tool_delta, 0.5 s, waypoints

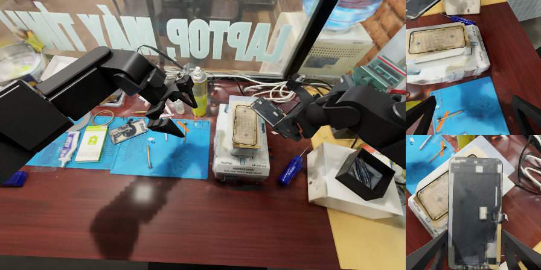R 224 416 279, -38 85 36, 72 3 69, 66. L -42 389 269, 64 73 -21, -31 0 -95, 95. Base. Camera 630, 0 87 49, 100 0 0

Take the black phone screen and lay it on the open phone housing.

R503412522520503469460 L507494505502498499501 B500500500
